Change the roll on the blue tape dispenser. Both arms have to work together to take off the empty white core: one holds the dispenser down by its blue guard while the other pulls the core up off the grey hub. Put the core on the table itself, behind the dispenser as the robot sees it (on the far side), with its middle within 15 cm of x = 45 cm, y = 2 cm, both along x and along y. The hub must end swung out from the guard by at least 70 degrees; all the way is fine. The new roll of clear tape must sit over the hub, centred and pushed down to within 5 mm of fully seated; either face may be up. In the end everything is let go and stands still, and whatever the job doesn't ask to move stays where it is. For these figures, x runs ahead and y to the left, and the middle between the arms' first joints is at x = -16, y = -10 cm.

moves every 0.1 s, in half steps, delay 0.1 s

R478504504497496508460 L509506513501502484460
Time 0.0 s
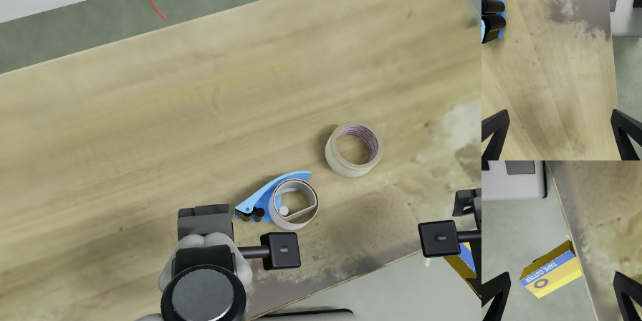C571 R587651267500600499495501600089e644562218 L494648260499600499510499400090e444561204

R457508511497494514460 L516514525500504468460
R437514514496490522460 L508522527498502464460
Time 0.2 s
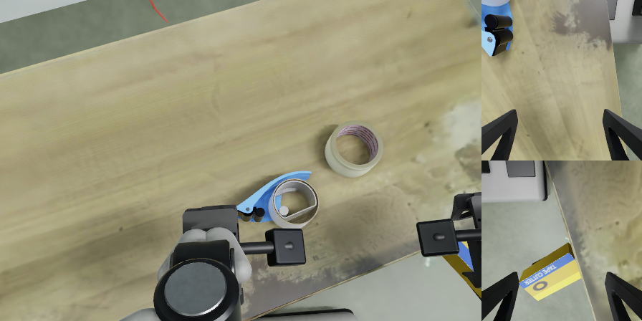C571 R581651268493600498492502600046e644565220 L498648265515599500506499400046e443562202

R429518513494488524463 L509524521497500462460
R427518517496488524479e484522531 L512522525499502462468e498506498
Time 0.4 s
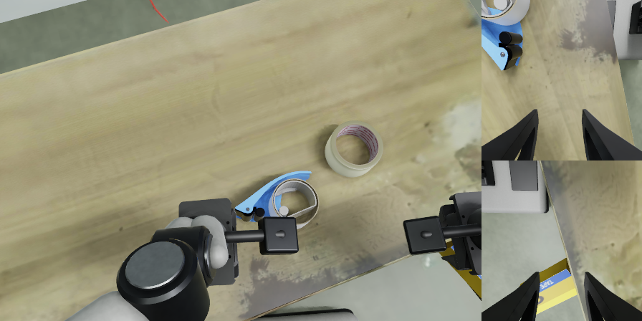C571 R574653269485599495488503599020e643568222 L499650267529596499504498400013e442562201

R423516515496488526494e482522533 L512522527498502464485e500512506
R455506513499492516500 L505514516499500480500
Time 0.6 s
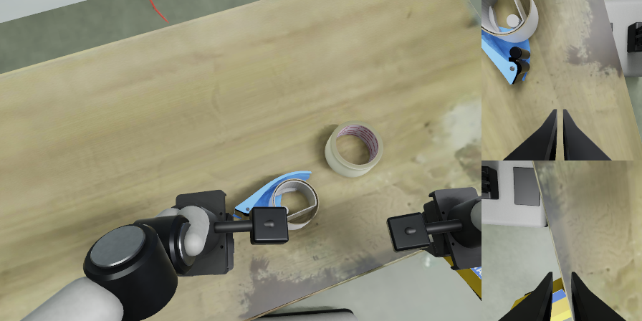C571 R569655269479597492484505599016e642569224 L499652269537593498504497400001e442563202

R455504517499494516500 L517508521502502476506
R439514514497492520500 L522514524498504466505
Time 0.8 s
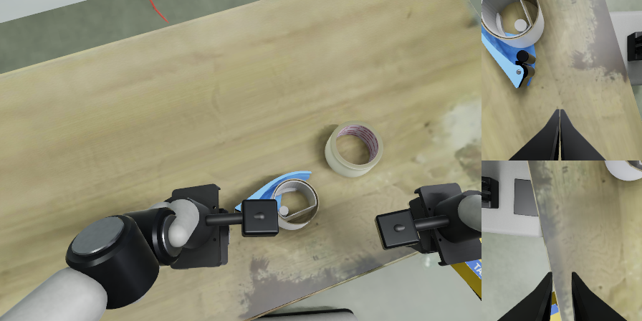C571 R565654271474596492482503598016e641571226 L502651272545589499502498400002e442565202

R453512509497492514500 L509516515498502478505
R449510507497492516500 L515518509498502476505
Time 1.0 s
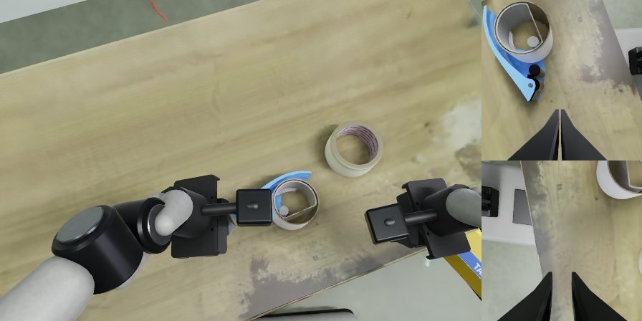C571 R559656273468594490478503597016e639575228 L502653275555584499501499400002e442568204

R439512516496492522500 L525514520498504464500
R453510507495494516500 L509518513496502478500
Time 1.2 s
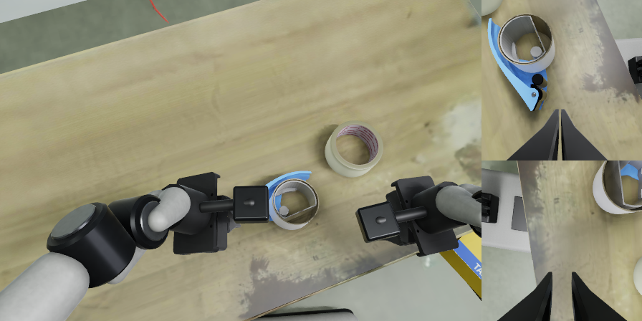C571 R554656274463592489476502597016e638577229 L504653277562578499500500400002e442570204

R452512503495492516500 L515518509496504478500
R437512512494490522500 L525512522498506466500
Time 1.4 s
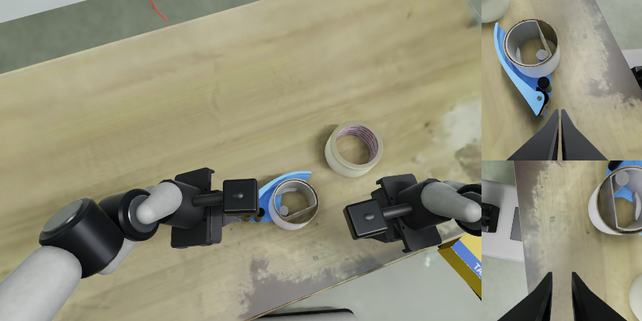C571 R549657275457589486472502596016e636582232 L505654280570571498497499400002e442576207

R453510507495492516500 L513516513498502476500
R456508501495494514500 L516520503495502480500
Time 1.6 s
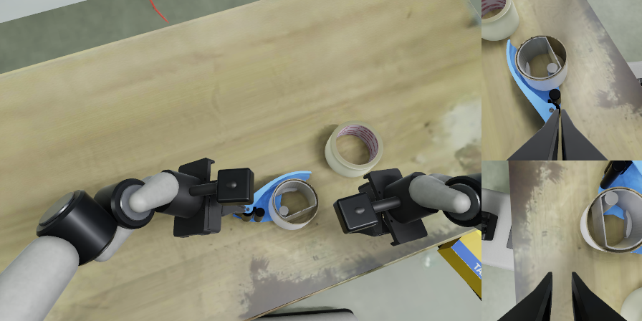C571 R545658275453587483470502595016e635584233 L506655281574567498497499400002e443579208

R455508509497494516500 L519510513500504474500
R451508509497492516500 L517514515498502474500
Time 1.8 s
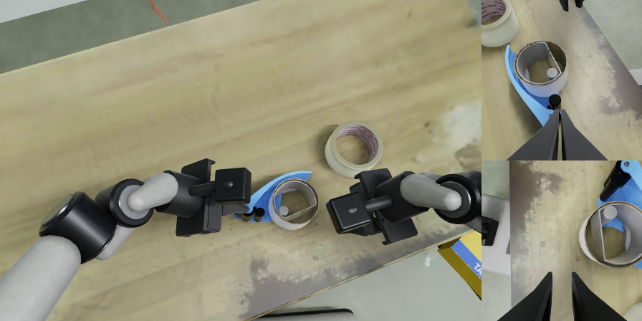C571 R541659277449584482468501595016e633587234 L507655283580560497496501400002e444583209

R470506502497494510500 L512514503497502486500
R476504504497496508500 L512508503499502488500
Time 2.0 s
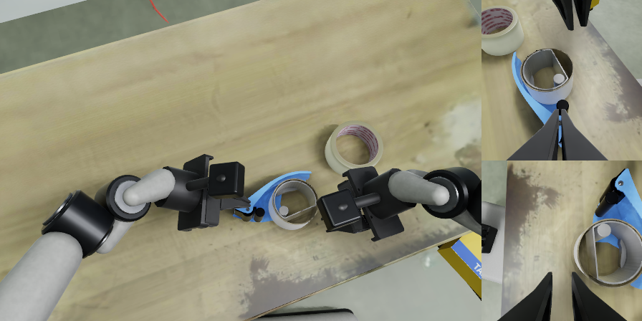C571 R537659276446582479466501594016e632589235 L508657284583555496495499400002e445587210

R476504506497496508500 L507504509499502486500
R474506504497496508500 L508510507497502488500
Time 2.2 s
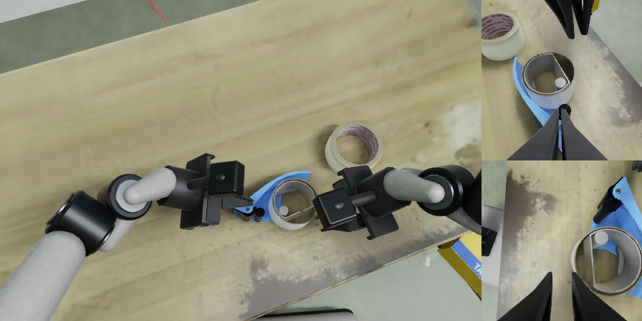C571 R536660277445580478465501594016e631591235 L509656285585552496494501400002e445589211

R478504502500498506500 L510512501497502490500
R484504505500498506500 L510506503499502490500
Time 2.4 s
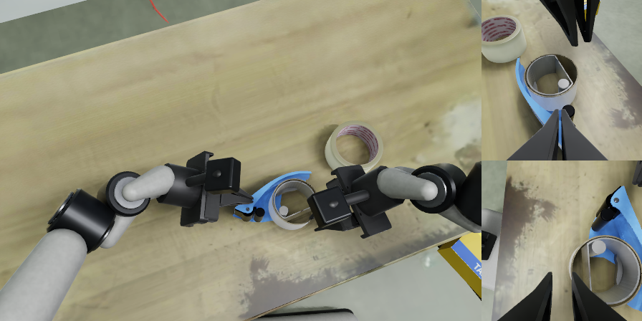C571 R533660277443579477464501593016e630592236 L510657286587549495494500400002e446591211

R485502507 L506504502499500492500
R487502507500498504500 L504506500499500492500
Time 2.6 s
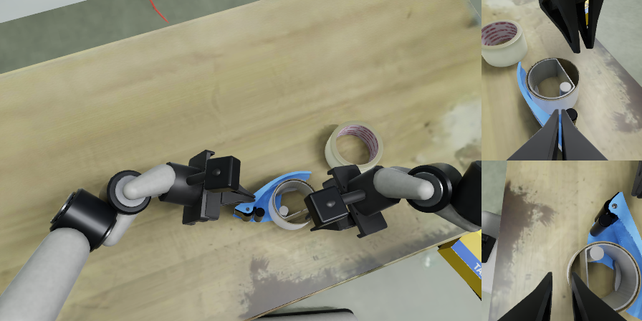C571 R532660277442578477463501593016e629593236 L510657286588547495494501400002e447593212

R488502505 L504506500499502492500
R488504505500498504500 L504506500498500494500
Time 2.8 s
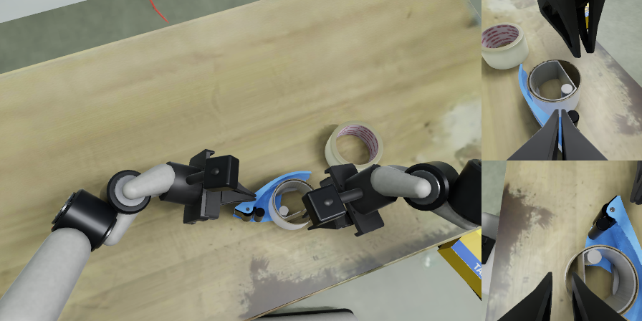C571 R531660278441577476463500593016e628594236 L510658287589545494493501400002e447594212

R488504503 L506504500498500494500
R494502504 L504504500
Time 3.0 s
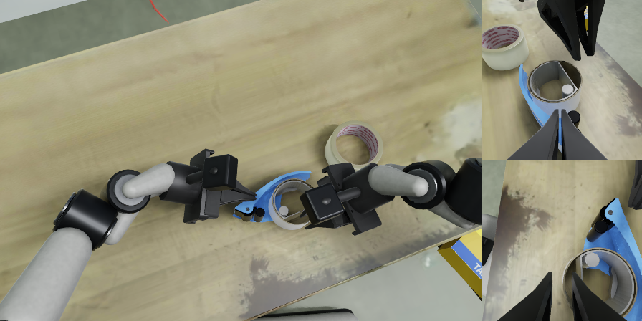C571 R530661278441577475462500592016e628595237 L511658287590543494493501400002e448595212

R496500504 L502506498
R498500504 L502504496
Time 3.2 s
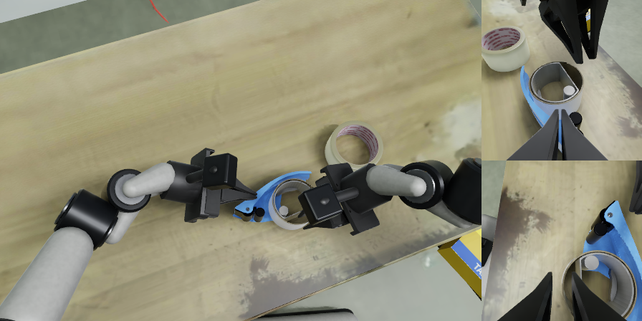C571 R530660278440576475462500592016e627595237 L511658287590543494493501400002e448595213

L500504496
L500504496
hold
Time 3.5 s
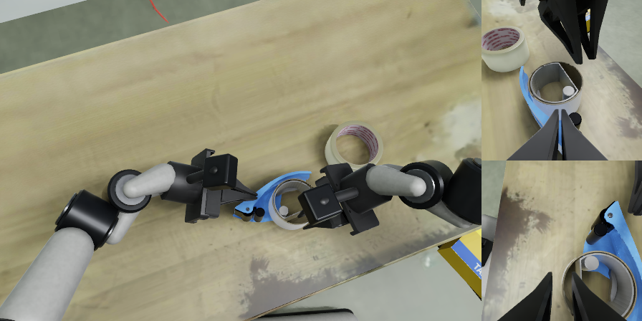C571 R530661278440576475462500592016e627595237 L511658287590542494493500400002e448596212

hold
hold
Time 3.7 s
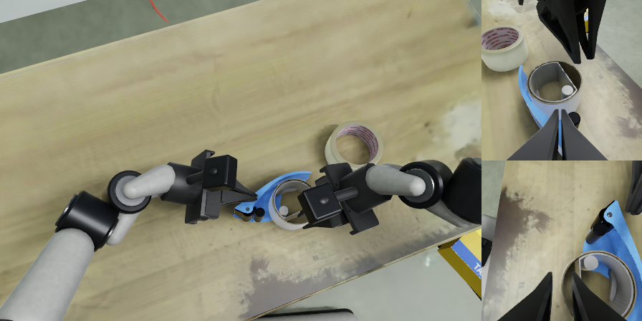C571 R530661278440576475462500592016e627595237 L511658287590542494493500400002e448596212

hold
R500514500 L498516496
R500526498 L498532494
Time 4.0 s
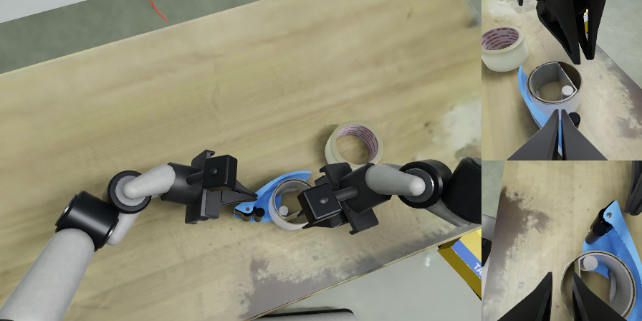C571 R530662278441577476462500592016e627596237 L511659287591542494494501400002e449597213

R500522496 L499530492
R498520496 L501524490
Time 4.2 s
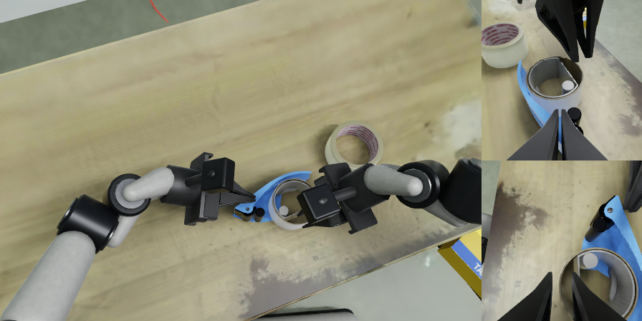C571 R530664278441577475462500592016e627597237 L511662286591541494494500400002e449598212

R496518496 L498520494
R498516496 L498518496
